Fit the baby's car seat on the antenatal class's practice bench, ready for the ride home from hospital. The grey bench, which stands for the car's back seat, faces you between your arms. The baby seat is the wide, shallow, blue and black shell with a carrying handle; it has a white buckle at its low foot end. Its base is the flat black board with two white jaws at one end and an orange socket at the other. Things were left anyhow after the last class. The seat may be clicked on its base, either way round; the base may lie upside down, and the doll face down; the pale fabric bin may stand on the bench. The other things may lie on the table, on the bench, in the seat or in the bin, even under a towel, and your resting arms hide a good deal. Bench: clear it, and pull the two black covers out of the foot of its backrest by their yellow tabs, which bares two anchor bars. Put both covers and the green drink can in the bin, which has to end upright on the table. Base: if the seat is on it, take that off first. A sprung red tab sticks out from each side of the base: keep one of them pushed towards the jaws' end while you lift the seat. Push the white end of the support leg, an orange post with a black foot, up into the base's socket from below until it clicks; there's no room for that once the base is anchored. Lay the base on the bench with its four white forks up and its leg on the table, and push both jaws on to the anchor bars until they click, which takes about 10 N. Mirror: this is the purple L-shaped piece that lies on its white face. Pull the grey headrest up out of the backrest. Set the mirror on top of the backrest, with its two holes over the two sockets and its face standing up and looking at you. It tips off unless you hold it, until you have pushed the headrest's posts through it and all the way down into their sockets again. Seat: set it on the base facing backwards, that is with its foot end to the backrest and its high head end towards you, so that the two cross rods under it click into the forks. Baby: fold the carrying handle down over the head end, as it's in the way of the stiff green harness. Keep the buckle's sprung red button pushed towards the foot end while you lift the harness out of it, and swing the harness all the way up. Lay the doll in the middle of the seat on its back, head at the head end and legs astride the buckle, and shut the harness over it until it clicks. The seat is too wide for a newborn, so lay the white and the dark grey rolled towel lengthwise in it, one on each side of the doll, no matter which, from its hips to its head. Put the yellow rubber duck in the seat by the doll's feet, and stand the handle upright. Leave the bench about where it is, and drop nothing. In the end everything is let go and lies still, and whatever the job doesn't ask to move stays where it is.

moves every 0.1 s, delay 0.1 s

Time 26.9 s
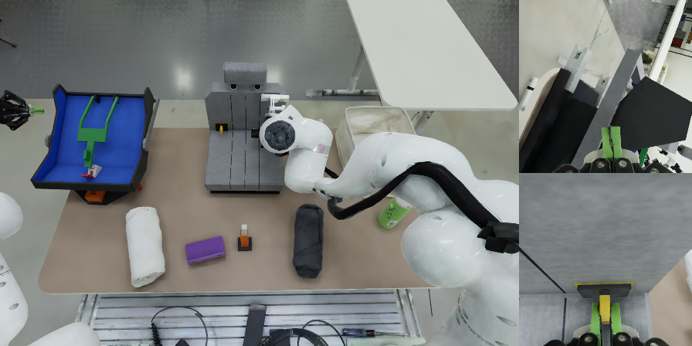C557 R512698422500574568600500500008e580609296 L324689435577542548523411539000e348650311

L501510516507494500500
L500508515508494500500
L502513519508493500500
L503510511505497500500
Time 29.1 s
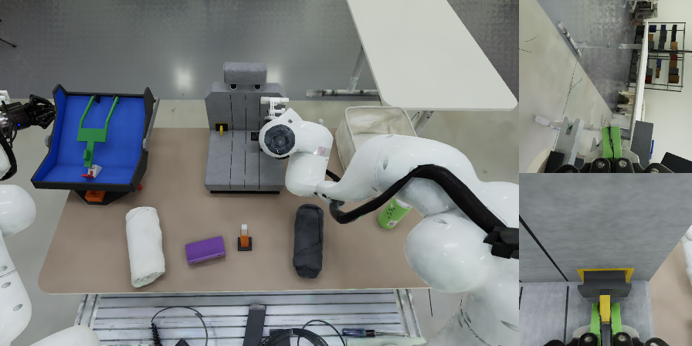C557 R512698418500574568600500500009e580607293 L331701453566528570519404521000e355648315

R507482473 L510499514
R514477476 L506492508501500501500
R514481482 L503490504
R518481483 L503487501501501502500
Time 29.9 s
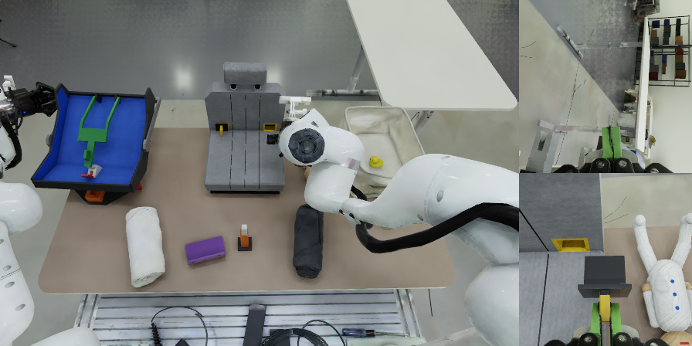C557 R524681402500573568600500500008e589596271 L336691458567530568527405516000e357647316

R525485489 L498468489503506508500
R518490492 L499479491502505506500
R519490492 L499478488501505506500
R522489493499499499492 L499477484502506508500
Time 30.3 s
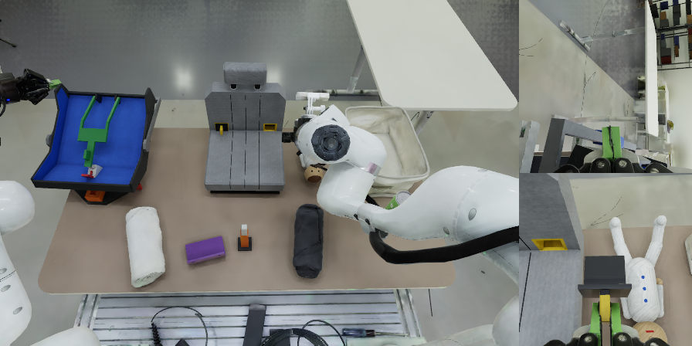C557 R533675399500573568600500500008e593594262 L336678454569534564538408509000e357641313

R521489494 L499477485502505506500
R520491494497500497492 L499479482501506506500
R522493495494499495492 L499484479502508508500
R521491497495500496492 L499482481501507507500
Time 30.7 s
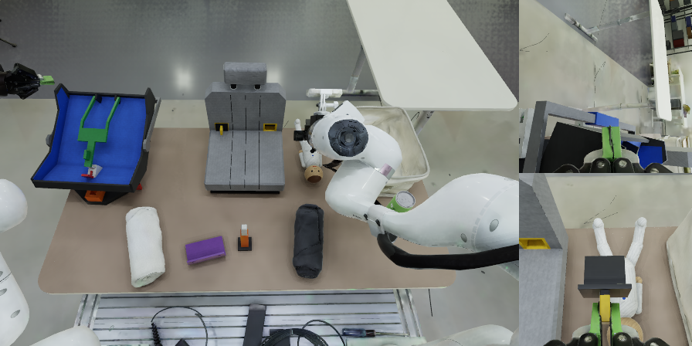C557 R542671397502575566600496501008e596593257 L336669448570540559547412503000e358636311

R523490497495499496492 L498480478501506507500
R527494497493499494492 L500486475502508508500
R521495499495499496492 L500490482501506506500
R520493501495498497492 L498489480501506506500
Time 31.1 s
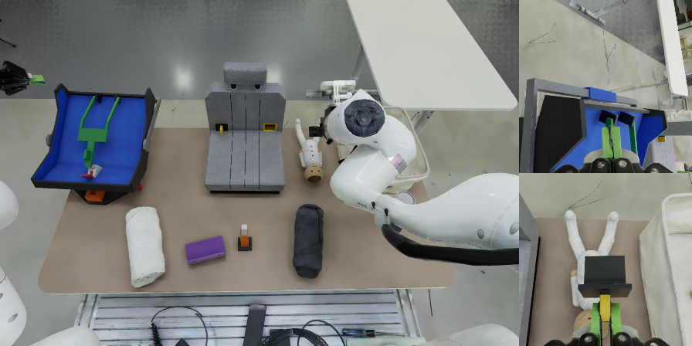C557 R552667398507579561599489502008e598593255 L336661439571546553557418495000e358630307

R525498499493498496492 L499492476502508508500
R538496504491498496492 L499489467502511510500
R535497506491497496492 L498487464502511510500
R530503507491496497492 L499495469501510508500
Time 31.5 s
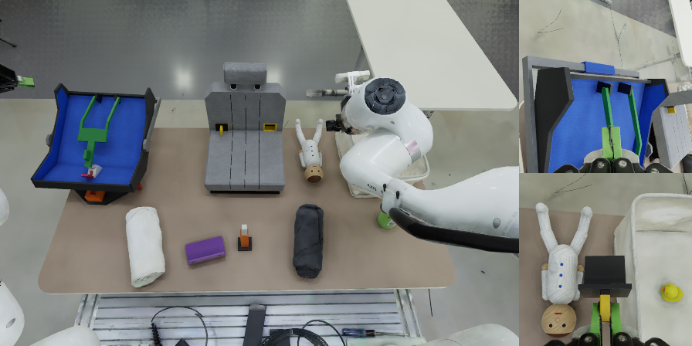C557 R564665399510584553598484506008e599593256 L336656428572554545565426485000e359624303

R531505510492495498492 L499499474501508507500
R531507511492495499492 L500499476502508507500
R530509511491495500492 L500499477502508507500
R526512514492494500492 L500501487500504504500
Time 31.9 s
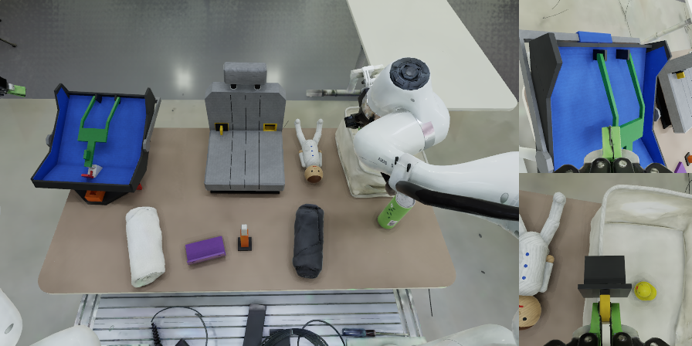C557 R578668404510589544597482514008e599593261 L336655417571560537570434474000e361619299

R525515516493494501492 L499501497
R523519516493494502492 L500501502
R521520516493493503492 L499501501
R517522517494492503492
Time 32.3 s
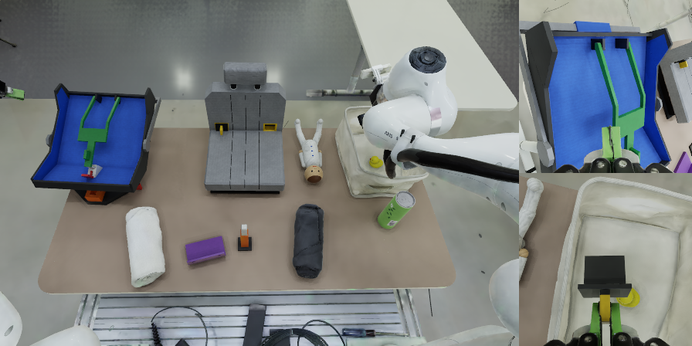C557 R588675410506593536596484524008e598595270 L336655415570562535571435473000e362618298

R516524517495492504492
R511526517496492505492
R509527518497492505492
R506528517498492505492
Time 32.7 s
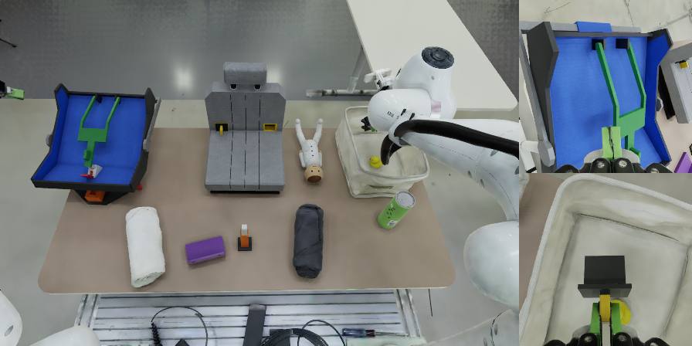C557 R594685418498596529593491536008e597599282 L336655415570562535571435473000e362618298

R504530517498492506492
R501530515499492506492
R499527513500492505492
R497517508501495504492
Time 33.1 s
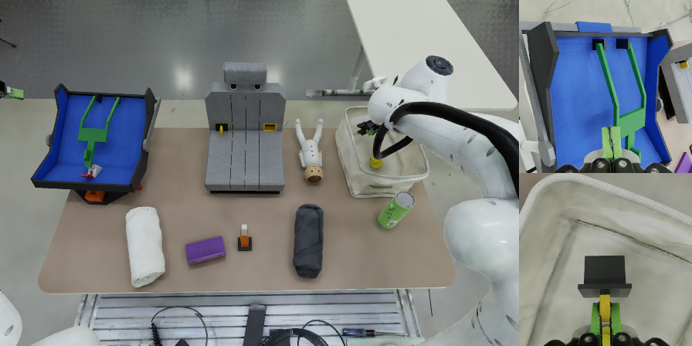C557 R596698424489596526589498546008e597604292 L336655415570562536571435473000e362618298

R498513504501498502492
R499513501
R498517500500499501492
R498514500
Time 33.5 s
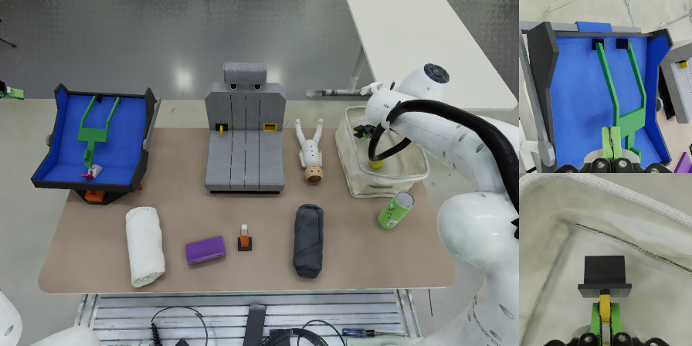C557 R596705426486595526587499549008e597606296 L336655415570562535571435473000e362618298

R500508500
R499505500
R498506500
R499508500
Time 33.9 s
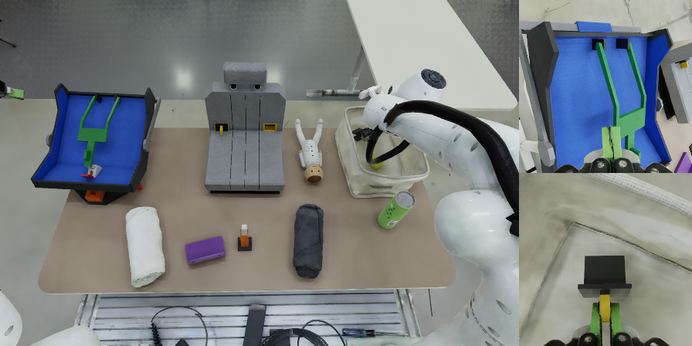C557 R596708426486595526587500549008e597607297 L336655415570562535571435473000e362618298

R499508499
R499507499
R498504500
hold
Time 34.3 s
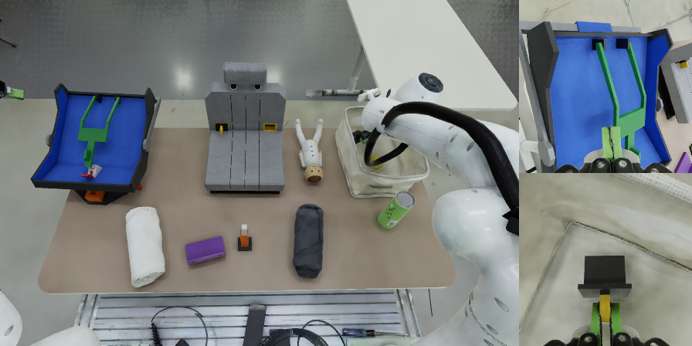C557 R596711426486595526587500549008e597608298 L336655415570562535571435473000e362618298

hold
hold
R499500499500499501520 L496512507500498497500
R500499499500499501520 L491523513500496493500
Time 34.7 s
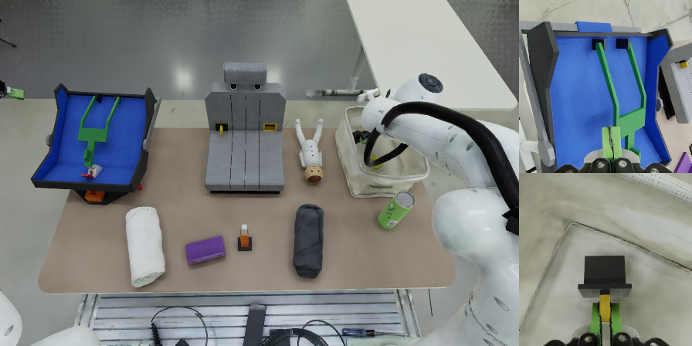C557 R596711426485595526587500549009e597608298 L336656415570562536571435473000e361619299

R500499499500500500520 L488531517501495491500
R500499499500500500511 L489528516501495492500
R501485495 L492519513501495494500
R505472491 L494517512500496494500
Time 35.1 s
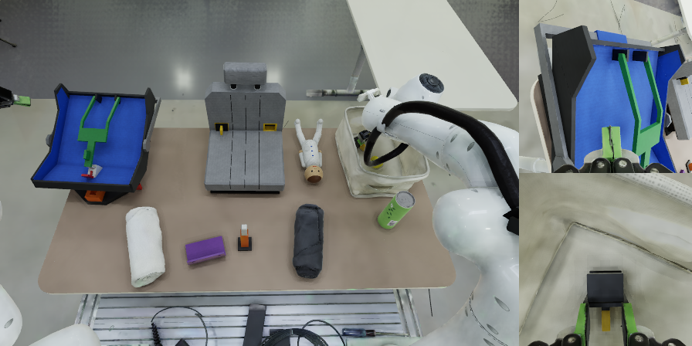C557 R596710426485595527587500550029e597607297 L331667421574553541565427478000e357625302

R507462487 L494517511500496494500
R505477491 L496510507501498496500
R501482494500501500512 L497509508501497496500
R499477494501502500512 L496511509500496495500
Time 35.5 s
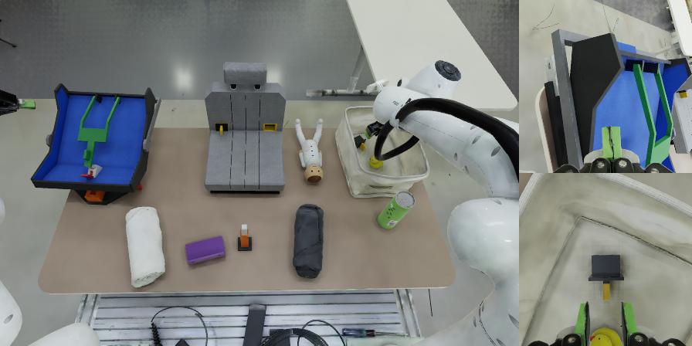C557 R597698422484595527587501549030e598603290 L329674424576548545560423480000e354630304

R499463491501502500509 L494519512500495494500
R500475491 L496513507500498496500
R492484494501502500500 L497510509500497496500
R482485497503503500500 L496512511500496494500
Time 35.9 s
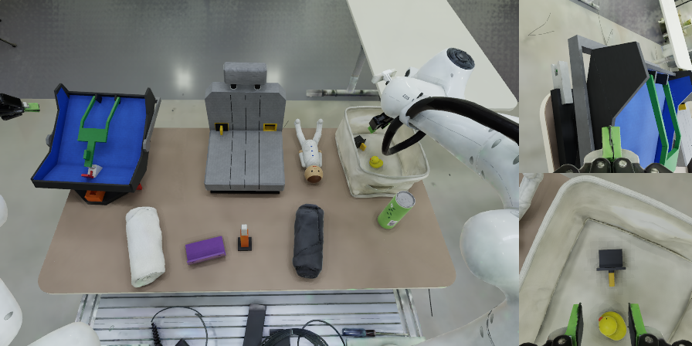C557 R597687420484595528588501547040e599600284 L328679428577542548556419483000e352634306

R479477495504503500500 L495519512501495493500
R479479492503503500500 L495522515500494492500
R478486493502504500500 L495520518500493491500
R469489496503504500500 L497525521500492490500
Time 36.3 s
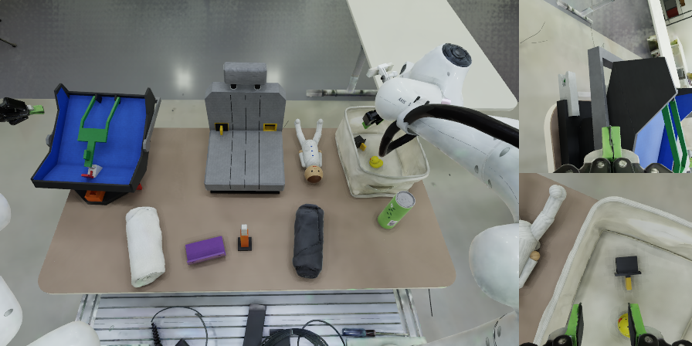C557 R588679417485593533590500543040e598597278 L326687433577534554548413488000e349640308

R468488495503504500500 L497527522500492489500
R471491495503504500500 L500522523500491489500
R470492496503503500500 L503519524500491489500
R466494496504503500500 L510517525499492491500
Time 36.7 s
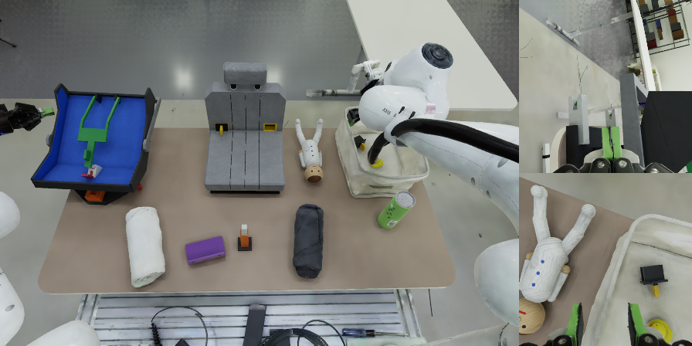C557 R575674415486592537592499539040e597596274 L325698442574522563534406493000e348649311

R466495496504504500500 L516512525499494492500
R469496496503504500500 L518507525499494493500
R469497497503504500500 L518506523500496496500
R468497498503504501500 L519506520
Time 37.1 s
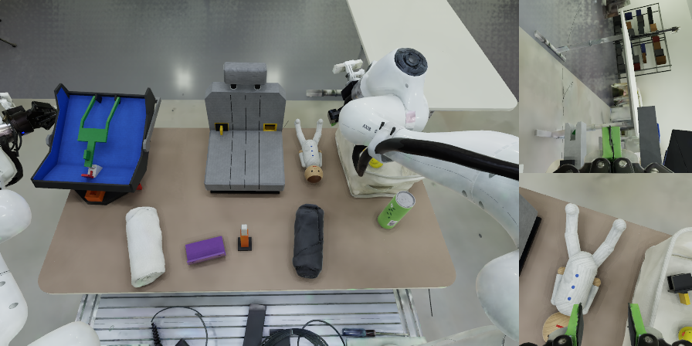C557 R560672413487590542594498534040e595596272 L332703452570515569524403496000e350654314

R468498498503503501500 L518502520
R468499498503503500500 L512502515
R468500500504504500500 L507502509
R466502500504504500500 L504500505
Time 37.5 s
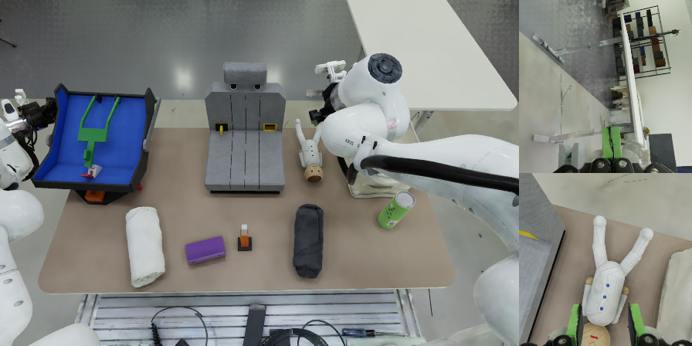C557 R547671411488588546596498529040e593596272 L339705459570515570524403496000e353659317

R467503500503504500500 L502499504
R468502501503504500500 L501500503
R467501502503504501500
R467503502503503501500 L499493500501500501500
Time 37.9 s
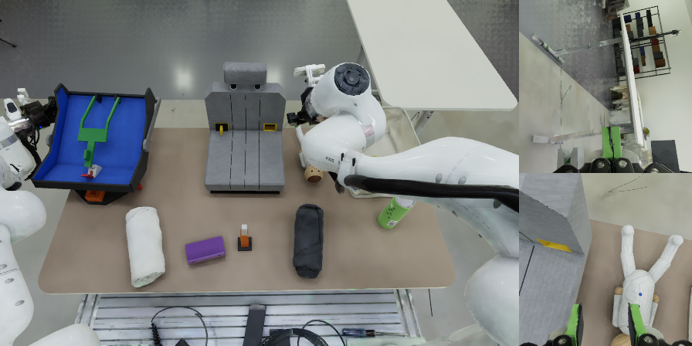C557 R532672410490586550597498524040e590596274 L339705460570514570524403496000e353659317

R468503502503503500500 L501487500502500502500
R467504502504504500500 L503483500503501503500
R466505502504504500500 L503486499503501503500
R467506503503504500500 L502487500504501504500
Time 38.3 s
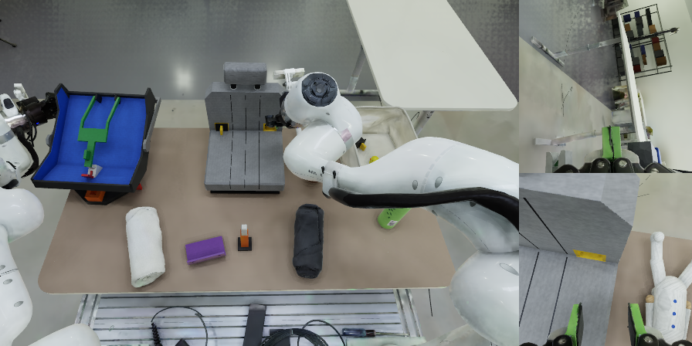C557 R518673410491583555598498519040e586598277 L340700461570514570527404493000e353657317

R467506504503504501500 L502484500506501505500
R468506504503504500500 L502482500507502506500
R468507503504503500500 L502483500507502507500
R468508504504504500500 L501484500507502507500
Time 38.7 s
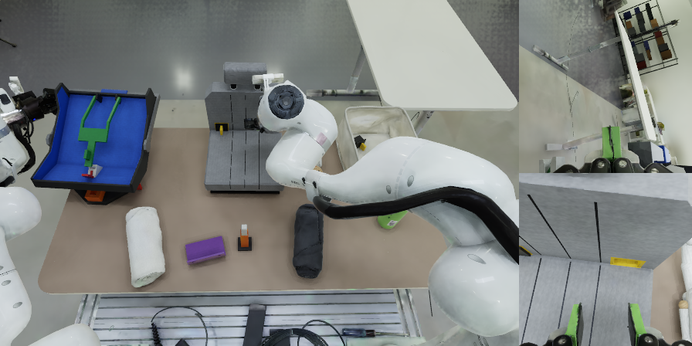C557 R504676410493581558599498514040e580601282 L340694461570515570535408484000e354654316

R467509504503504501500 L501482500508502506500
R468510505503504500500 L501489500505501503500
R468509506503503500500 L501496500
R469511507504504500500
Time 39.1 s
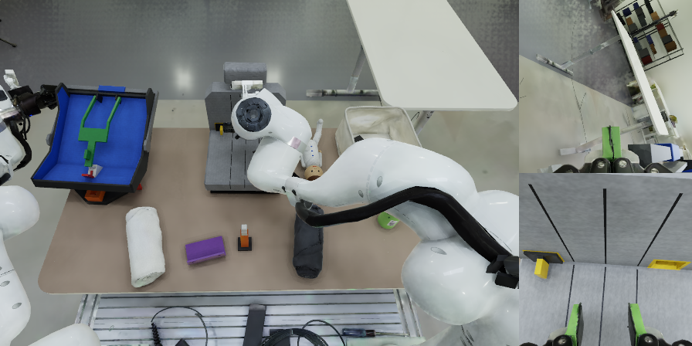C557 R491680410495578562600499509040e573606286 L340690461571515569541412477000e354652316

R469512507504504500500
R470514508504504500500
R470514508503504501500
R475516512503503500500
